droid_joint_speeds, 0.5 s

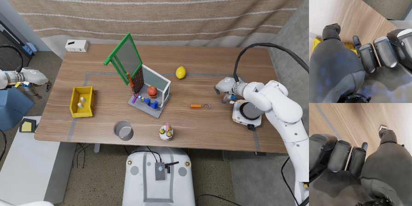R joints -52 -57 -1 -114 -41 17 59, 513 -322 153, -1 -31 -95, -98 -19 7, 36, tips -56 -139 237, -54 -187 238, -26 -143 137, -5 -145 133, 14 -152 126. L joints 13 72 28 -58 47 -61 -33, 511 584 183, -16 43 -89, 95 -17 -25, 35, tips -61 147 218, -61 192 219, -29 154 120, -8 155 117, 11 162 110. Camera 146 2 863, 42 2 -91, 2 -100 -2

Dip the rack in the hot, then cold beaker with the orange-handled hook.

[0.00, 0.25, -0.13, 0.01, -0.06, -0.37, -0.11, 0.64, 0.000, 0.000, 0.000, 0.000, 0.000, 0.000, 0.000, 0.000, 0.000, 0.000, 0.000, 0.000, 0.000, 0.000, 0.000, 0.00, 0.00, 0.00, 0.00, 0.00, 0.00, 0.00, 0.60, 0.000, 0.000, 0.000, 0.000, 0.000, 0.000, 0.000, 0.000, 0.000, 0.000, 0.000, 0.000, 0.000, 0.000, 0.000]
